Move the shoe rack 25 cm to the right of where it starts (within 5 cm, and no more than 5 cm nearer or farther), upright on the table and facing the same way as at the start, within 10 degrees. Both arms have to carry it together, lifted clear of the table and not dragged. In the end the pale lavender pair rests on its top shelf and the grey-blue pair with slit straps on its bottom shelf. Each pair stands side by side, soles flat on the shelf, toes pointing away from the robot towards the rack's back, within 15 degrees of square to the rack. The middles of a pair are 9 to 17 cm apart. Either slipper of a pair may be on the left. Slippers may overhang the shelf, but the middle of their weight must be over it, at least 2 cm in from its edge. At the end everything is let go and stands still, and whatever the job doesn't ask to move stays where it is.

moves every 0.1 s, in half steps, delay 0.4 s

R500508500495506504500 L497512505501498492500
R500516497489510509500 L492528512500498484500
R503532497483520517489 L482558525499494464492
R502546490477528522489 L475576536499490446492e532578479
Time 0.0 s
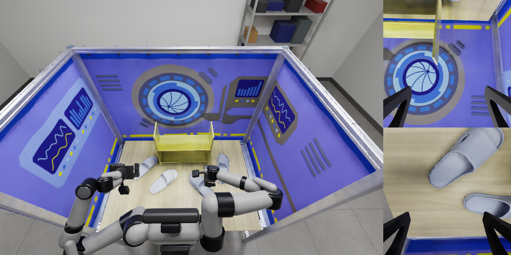C550 R529763357501600500499500600089e585676304 L421695349500564576400503497089e385710257

R504554492473538527484e502526509 L466598544495486431487e540590480
R501556492471544531490e502528506 L465596552496486423491
R500550497476546530487 L464600551492482421488
R497546497477546532492 L464600548486480421492
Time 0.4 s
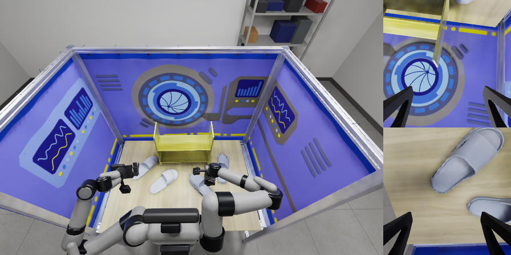C550 R529766359490599492511509599078e585679305 L418707354512565575403525494081e388717254

R498546488477548532489 L469598544480480423489
R506542492481552531493 L470594543479478424494e516536516
R508536494484552531491 L475586539479476427491e518538519
R509536495484552531494 L478570539479472427494
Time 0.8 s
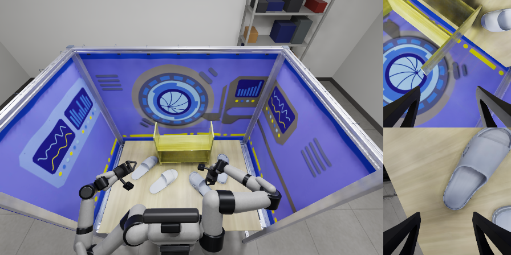C550 R529774360467593483534528590061e586683306 L413724363535557574427567484065e393729252

R509534495484552531492 L478560536477470428492
R509534498484554528495 L487560534477470428495
R509534498485556526492 L487556529477466431494
R509534498486556524495 L487550529477464431500e540540501
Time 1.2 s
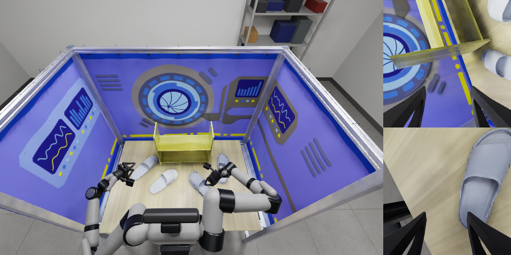C550 R527781360438578491554551567047e588689303 L406746373552543574482590460050e396736254

R509534495486556524500 L492546525478462430500e548544499
R510538490483556524500 L495546522477464428500
R509536492482556522500 L498544520478466430500
R511534494482556522500 L501540523480466428500
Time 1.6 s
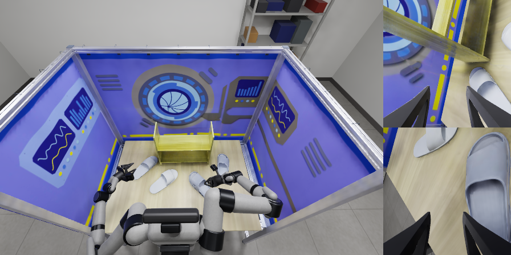C550 R527784362424564509561566544038e589691300 L404756378553531579530580448043e399739255

R509532495485552523500 L500538526480466428500
R505532493485550523500 L500540526480468428500
R500532497487544521500 L500540526481470427500
R493532498488538520500 L500542526480470426500
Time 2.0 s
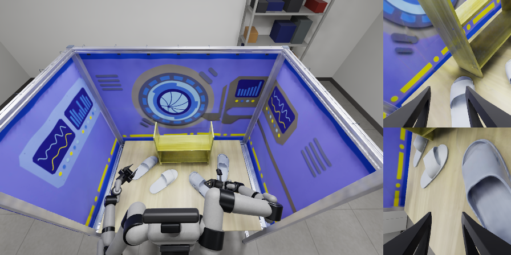C550 R527789363421551534558580513036e590695297 L402766383544521588576543452042e408747255

R487534503490528516500 L499546524479470424500
R483540504492520512500 L503544526480472426500
R488534507495514507500 L503542526480474426500
R494530505497508503500 L504542527479476424500
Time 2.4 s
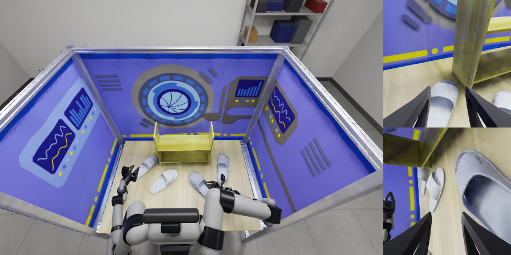C550 R528794364429543555545589489036e590700294 L400775387532515594595492469042e416753258

R503518503 L503540526479474424500
R507512499 L502536527479474427500
R507508496 L500532526480472426500
R507508496 L506532526480472426500
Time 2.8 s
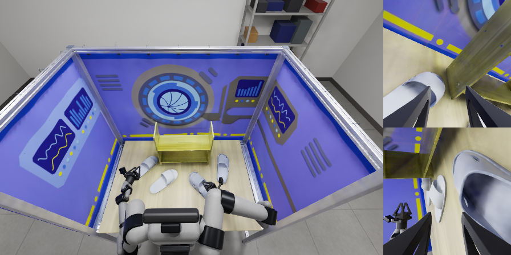C550 R524799366432540562536591481036e588707294 L400785391521517596580440493042e425757266

R507510496 L510530528481472430500
R507508496 L511530530484474433500
R506508498 L511530535488478445500
R502504499 L513532538490484456500
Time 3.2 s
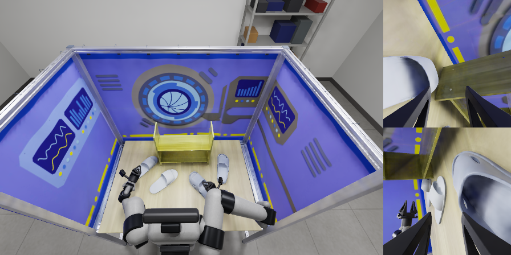C550 R524800366432539562535592481036e588708295 L398794395511525596537409519042e435760278

R502502499 L512524537496492473500
L505516532500496487500e500484541
L501506520e502490524
L506494513
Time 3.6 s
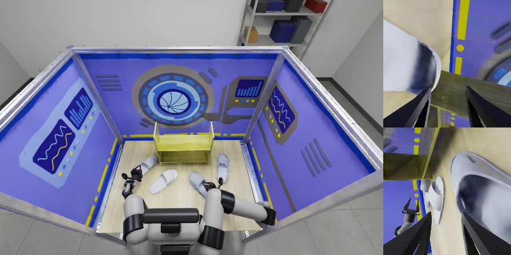C550 R524801366433540562536591480036e588708294 L399803399506533594492406534042e442758292

L509492508
L511494507
L509492508
L508494506
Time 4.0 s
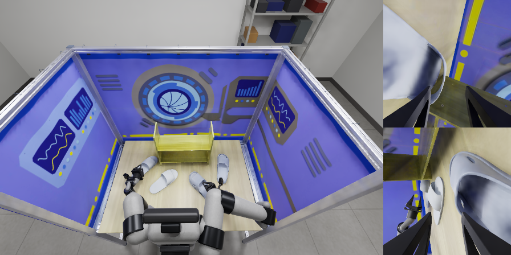C550 R525801366433540562536591480036e588708294 L398807403505535593482408536042e442756299

L507494505
L505496503
L504498502
hold
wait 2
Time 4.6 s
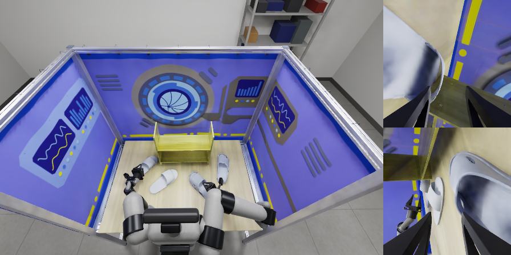C550 R525801366433540563536591480036e588709294 L399807403505534594482408535042e442756299

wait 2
R493516511 L504512517
R485534520499502498500 L510522534
R472538529 L507524546
R460532530 L491518546
R458526534 L488516549
R458524534 L491514552
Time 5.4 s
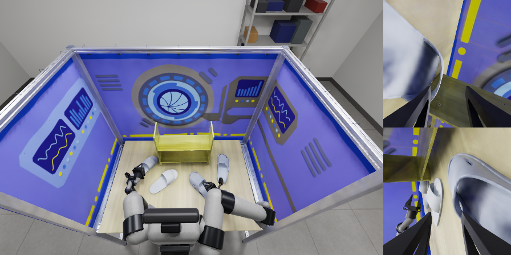C550 R525803367434541563536591479036e587711295 L401808406507533594481408534042e441755301

R463514528 L488508539
R472508523 L484500528
R486502514 L483500514
R494498508 L487502503
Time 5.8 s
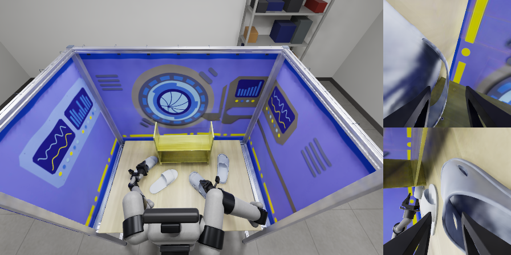C550 R519810374435542564536591478036e582720297 L404813416507533594480408534042e435750308

R498496504500498500464 L487504497500500503460
R498496504500498500464 L489504496500500503460
R498496504502498499479 L487500497498498504474
R503500500502498499494 L489500499498498504494
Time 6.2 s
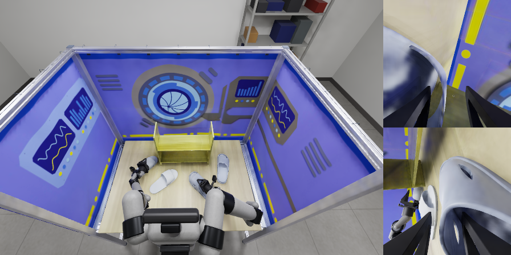C550 R515812376435541564535591477036e579725299 L404813421507533594480408533042e430745315

R502502499500498500495 L496512493
L498512491
hold
R503478500 L499478498
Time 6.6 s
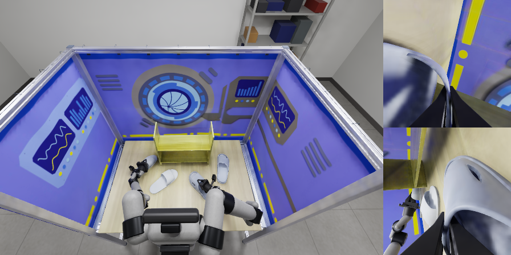C550 R514811377434540564535591478005e579725299 L402812422507531595482407532004e429744315

R501456502 L499458498
R499440498 L506446501
R499428511 L514446501
R501452514 L510468500
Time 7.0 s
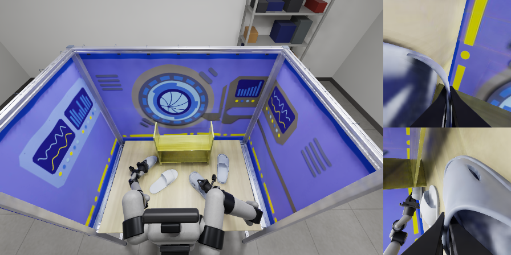C550 R514811377434541563536591478005e579724299 L402813421506533594483407534003e430745315

R500480510e505496493 L507490499
R497492505e502506493 L506502498
R494492502
R489496493
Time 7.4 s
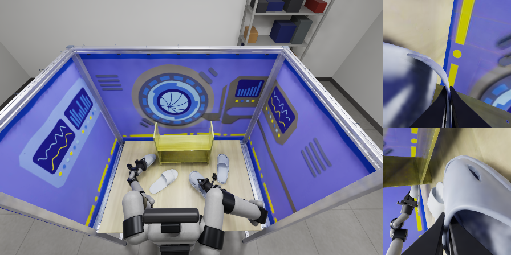C550 R514803376433541562536591478005e583718298 L401803421506533594484407534003e436749311

R491496495
R493494498
R496498498
hold
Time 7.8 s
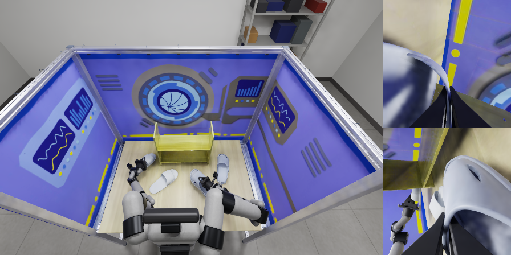C550 R515801378435541563536591478005e583717298 L402802421506533594483407534003e437749311

hold
hold
hold
hold
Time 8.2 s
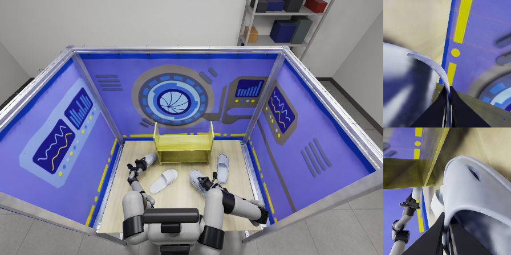C550 R515801377434541563535591479005e583717298 L402802421506533594483407534003e437749310

hold
R489496509507502499496 L501488486504508505498
R477492516516504500496 L504476471506516508498
R457488530520510502496 L504456442516530516498
R439482540524512504496 L503444419521540522498
R429478549531518506496 L505432405529542523498
R430480550534524506496 L515424405534544519498
R439488548529526513496 L528420417533538512498
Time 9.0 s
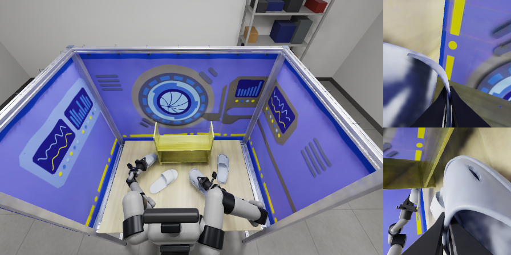C550 R512800380437537568537592485005e581722297 L405796416517528594490405530003e436752304

R447488552526526515496 L538418433531534506498
R454484561514526514496 L565412462523528499498
R454482564503524513496 L584414482513524497498
R455482574490524510496 L598420505506516498498
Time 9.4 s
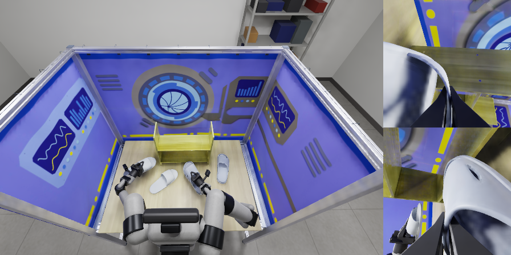C550 R500796388445521581533594498005e573732298 L408783400540513591508401511003e431756292

R455486581482524507496 L595428518502510499498e544508506
R458478587482522507496 L586440525497504497498e525506495
R463468590484520506496 L562456522494498499498
R466476585483518504496 L544474518493492501498
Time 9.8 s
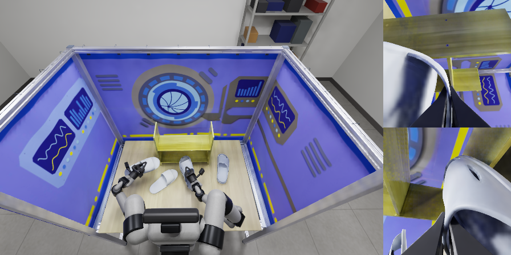C550 R490795398458512590525597498005e559743300 L421766392556502583509400497003e432758286

R468482581483516504496 L548472523493492498498e424494449
R472486580485514504496 L545478523491490502498e387482448
R475484580488512505496 L538488521488488505498
R477490573493508504496 L539486522491486502498
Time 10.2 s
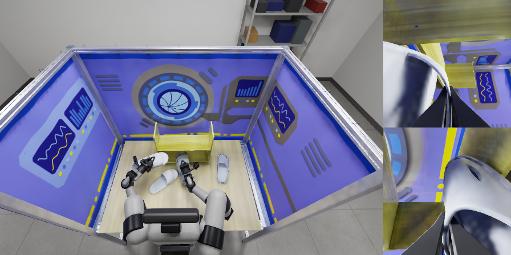C550 R482795412470525592520596480005e546746309 L437754397557503582508400498003e437759286

R479492566494504502496 L534484526491482502498
R484496552 L528480534493478501498e418452526
R490500542 L526480535493476501498
R493504524 L521480537494474502498
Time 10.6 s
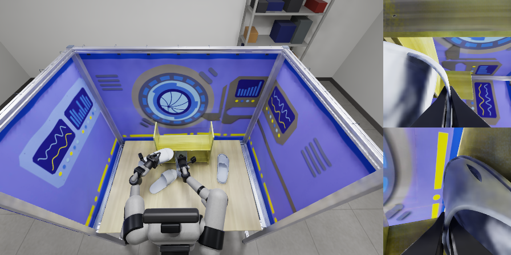C550 R478796426478536591517593467005e533743319 L446750402550508586505400506003e422756280

R496506514 L521478537494472502498e452442571
R498502507 L513480541493468504498e461434584
L510482546493464504498
L509478552493460501498
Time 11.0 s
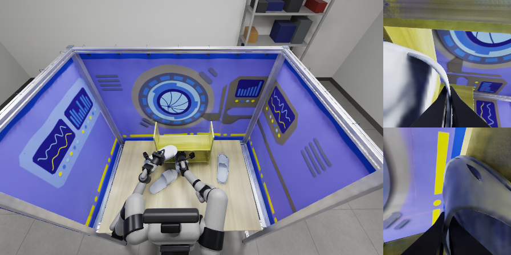C550 R476796435479538590515592465005e524737326 L452749409535514593501401514003e409748285

L513478557493458498498
L516476567492452496498
L519480573489444496498e599446623
L524482573489448496498
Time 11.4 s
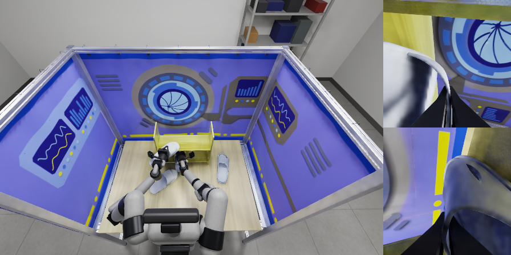C550 R476797436479537590515593465005e522736328 L456748416511523597497403523003e406738301

L527480574493454498498
L522496567493462498498
L517500564495470497498
L514506558499480498498
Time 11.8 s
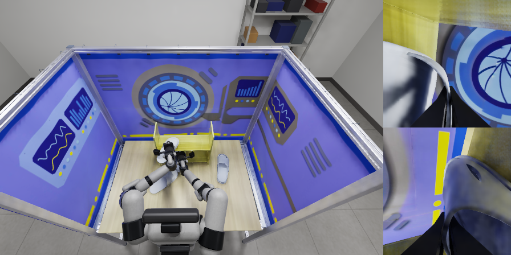C550 R476797436479537590515593465005e522736328 L457750428476533591485406531003e420729322

L516512551500488500498
L517512530
L515510511e533500499
L505506503e513512494
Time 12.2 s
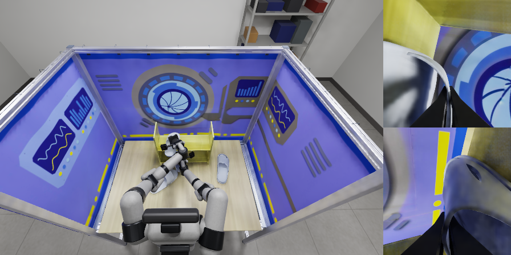C550 R476797436479537590515593465005e522736328 L458752441454540579475409532003e444721335

L500510497
R500500500500502500540 L499504498500500500540
R500500500500502500540 L500502500501502502540
R498498501500500500533 L499502498501500502540
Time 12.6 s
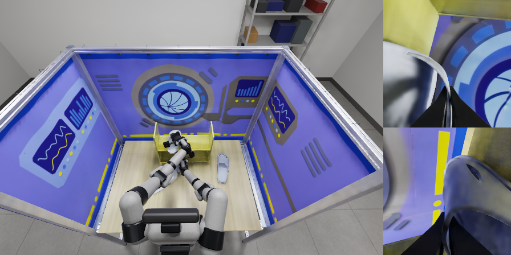C550 R476797436479537590515593465005e522736328 L460754447451539578474408530003e455716338

R497496503501500502513 L497500500501500502530
R498496501 L497500500500500503517
R500496503 L497500500498500501507
Re502492506
